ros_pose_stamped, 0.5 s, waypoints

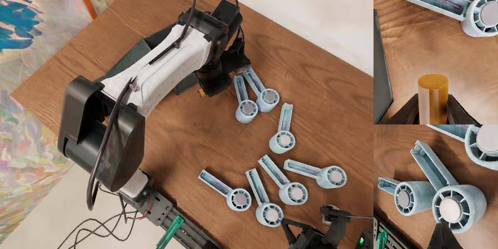R 169 -87 103, 22 65 -73, 25 -76 -60, 0. L 342 250 142, 21 -11 -97, -42 -91 1, 21. Camera 57 118 704, 26 21 -94, 61 -79 -1
right_pose: {position: {x: 0.1691, y: -0.0867, z: 0.1032}, orientation: {x: -0.927, y: -0.082, z: -0.148, w: 0.336}}
right_gripper: {position: 0.0000}
left_pose: {position: {x: 0.3420, y: 0.2501, z: 0.1415}, orientation: {x: 0.969, y: -0.214, z: 0.117, w: 0.029}}
left_gripper: {position: 0.0207}

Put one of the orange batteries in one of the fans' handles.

right_pose: {position: {x: 0.1692, y: -0.0870, z: 0.1032}, orientation: {x: -0.927, y: -0.082, z: -0.148, w: 0.336}}
left_pose: {position: {x: 0.2640, y: 0.1009, z: 0.1404}, orientation: {x: 0.728, y: -0.658, z: 0.137, w: 0.135}}
left_gripper: {position: 0.0092}
